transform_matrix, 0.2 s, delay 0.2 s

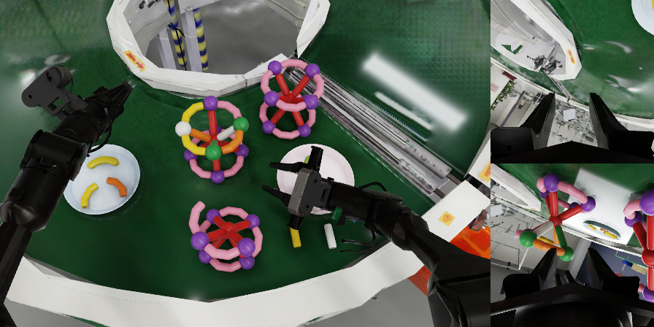R 369 -86 124, 50 79 -35, -84 36 -40, 38. L 494 221 239, 79 4 -61, -37 82 -44, 38. Camera 52 -24 838, 44 -2 -90, -6 -100 -1
right matrix: 0.192 -0.844 0.501 0.369 -0.492 0.359 0.793 -0.086 -0.849 -0.399 -0.346 0.124; gripper: 0.038
left matrix: -0.481 -0.374 0.793 0.494 -0.575 0.817 0.037 0.221 -0.662 -0.438 -0.609 0.239; gripper: 0.038

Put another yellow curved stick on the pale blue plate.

right matrix: 0.251 -0.861 0.442 0.448 -0.332 0.353 0.875 -0.048 -0.909 -0.366 -0.197 0.115; gripper: 0.039
left matrix: -0.633 -0.604 0.485 0.430 -0.753 0.625 -0.205 0.107 -0.179 -0.495 -0.850 0.236; gripper: 0.037
